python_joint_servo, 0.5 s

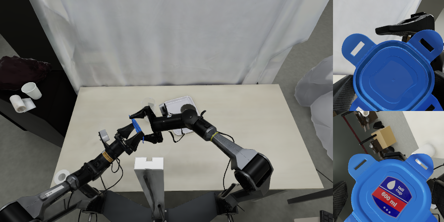R joints 40 88 -72 70 45 31, 229 87 330, 4 93 -36, -47 -30 -83, 99. L joints -32 54 -12 18 -54 -48, 216 97 326, 67 -71 20, -68 -48 56, 87. Camera -119 -32 990, 54 1 -84, 1 -100 0
right.servo_j([0.692, 1.541, -1.250, 1.227, 0.791, 0.533])
right.gripper.move(0.099)
left.servo_j([-0.564, 0.945, -0.201, 0.308, -0.941, -0.844])
left.gripper.move(0.087)

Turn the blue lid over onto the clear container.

right.servo_j([0.693, 1.540, -1.248, 1.221, 0.791, 0.540])
right.gripper.move(0.077)
left.servo_j([-0.565, 0.945, -0.201, 0.306, -0.943, -0.846])
left.gripper.move(0.099)
